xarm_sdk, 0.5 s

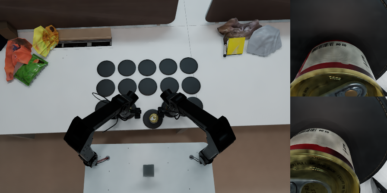R 238 -139 13, -4 0 -100, 3 -100 0, 88. L 232 119 13, -5 0 -100, 0 -100 0, 88. Camera 11 1 1098, 30 1 -95, -2 -100 -1
right.set_servo_cartesian([237.7, -139.4, 12.9, 179.8, 2.1, 1.7])
right.set_gripper_position(850)
left.set_servo_cartesian([232.0, 119.0, 12.8, -180.0, 3.0, 0.2])
left.set_gripper_position(850)

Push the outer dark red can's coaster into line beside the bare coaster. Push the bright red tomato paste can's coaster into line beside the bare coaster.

right.set_servo_cartesian([243.1, -139.5, 38.9, 179.7, 0.3, 1.7])
right.set_gripper_position(847)
left.set_servo_cartesian([238.9, 118.8, 40.4, -180.3, 0.6, 0.3])
left.set_gripper_position(848)
